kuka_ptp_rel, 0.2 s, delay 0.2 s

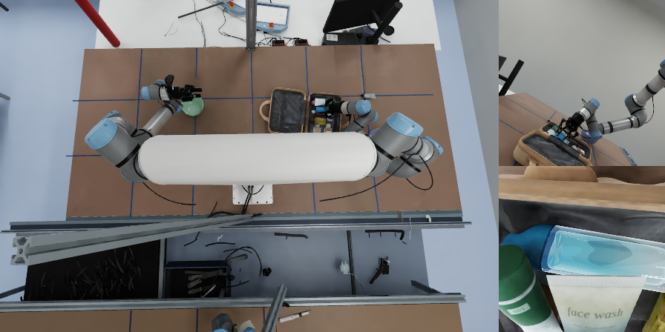R joints 52 -92 81 -5 122 163, 479 -477 54, 27 51 -82, -96 10 -25, 38. L joints -56 -121 -52 -249 -125 -77, 499 298 296, -1 -100 0, -87 1 50, 57. Camera -175 29 1620, 18 0 -98, -3 -100 0

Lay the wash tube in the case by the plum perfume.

R: PTP_REL {A1 1.30, A2 -1.87, A3 4.16, A4 -2.79, A5 1.42, A6 -0.79}
R: GRIP(53.1)
